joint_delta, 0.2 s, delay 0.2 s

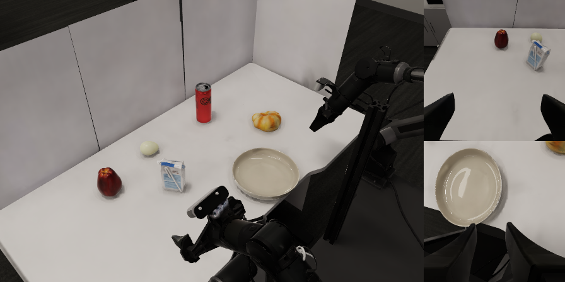R joints -6 47 -24 35 56 -33, 160 -223 166, 33 43 -84, 23 -90 -37, 32. L joints -3 1 -27 1 62 -2, 113 309 242, 83 1 -56, 3 -100 1, 100. Camera -243 617 909, 52 -52 -68, -71 -71 0

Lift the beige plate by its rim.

R481566492556506445499
